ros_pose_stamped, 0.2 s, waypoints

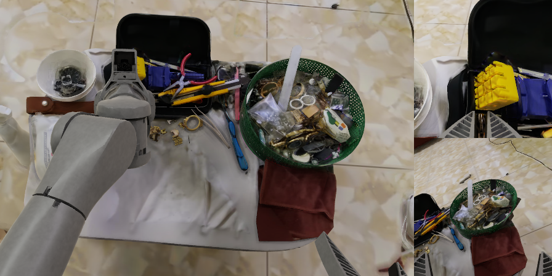R 349 -279 236, 78 -2 -63, -32 -87 -37, 119. L 721 51 30, 59 6 -81, -1 -100 -8, 10. Camera 299 -19 849, 35 -10 -93, -8 -99 7
right_pose: {position: {x: 0.3490, y: -0.2788, z: 0.2363}, orientation: {x: -0.873, y: 0.231, z: -0.418, w: 0.100}}
right_gripper: {position: 0.1190}
left_pose: {position: {x: 0.7214, y: 0.0514, z: 0.0297}, orientation: {x: -0.950, y: 0.017, z: -0.308, w: 0.038}}
left_gripper: {position: 0.0103}

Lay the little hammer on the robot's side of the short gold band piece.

left_pose: {position: {x: 0.7218, y: 0.0505, z: 0.0289}, orientation: {x: -0.950, y: 0.017, z: -0.308, w: 0.037}}
left_gripper: {position: 0.0120}
